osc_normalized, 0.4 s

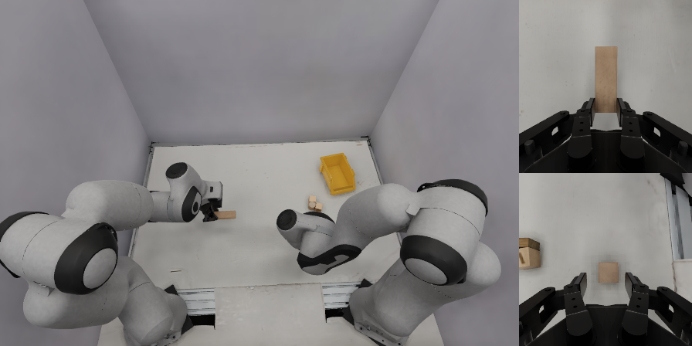R 210 -174 57, 1 -37 -93, -100 1 -2, 50. L 344 204 131, 2 -23 -97, -100 0 -2, 28. Camera -151 49 1168, 55 -2 -84, -3 -100 1

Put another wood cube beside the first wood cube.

[0.306, 0.003, 0.080, 0.011, 0.002, 0.096, -0.18, 0.000, 0.000, 0.000, 0.000, 0.000, 0.000, 1.00]
